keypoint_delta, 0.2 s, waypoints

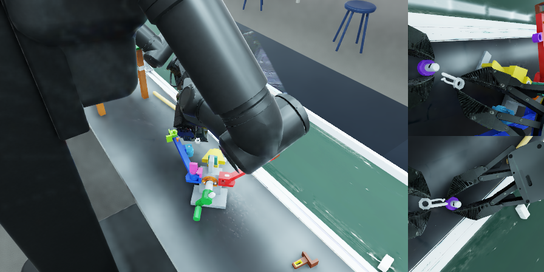R -22 675 749, 10 84 53, 99 -4 -12, 19. L -16 701 807, 28 69 -67, -92 -1 -39, 25. Camera 717, 0 66 75, 100 0 0

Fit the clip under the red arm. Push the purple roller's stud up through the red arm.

R513484500518514473481516475 L500500500523500510477500490
